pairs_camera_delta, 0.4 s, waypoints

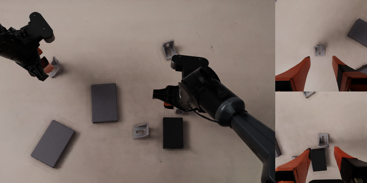R 118 28 860, 1 19 98, 99 11 -3, 55. L -250 -83 900, 28 16 95, 59 75 -30, 52. Camera 899, 0 -37 -93

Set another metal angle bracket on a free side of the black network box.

R: position x=+4 y=+17 z=+70 rotation rx=-0.1 ry=+1.1 rz=+0.0 grip=+1 | L: position x=+0 y=+0 z=+0 rotation rx=-0.1 ry=+0.0 rz=+0.0 grip=+1
